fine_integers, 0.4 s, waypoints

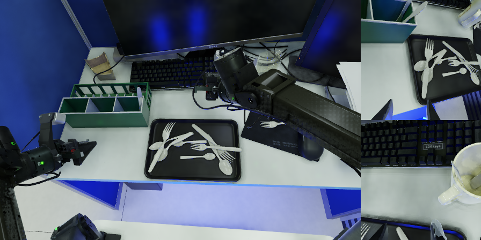R 408 -31 184, 63 25 -74, 13 -97 -22, 36. L 212 299 206, 62 -47 -63, -18 -87 47, 30. Camera -2 3 723, 49 11 -87, 7 -99 -9
40776,-3068,18440,-27115,-660,-9929,3641,21213,29854,20564,24442,56,9346,3044

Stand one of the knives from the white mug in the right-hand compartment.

43118,-7436,18906,-26679,-6644,-14261,3634,21226,29875,20589,24455,41,9364,2988
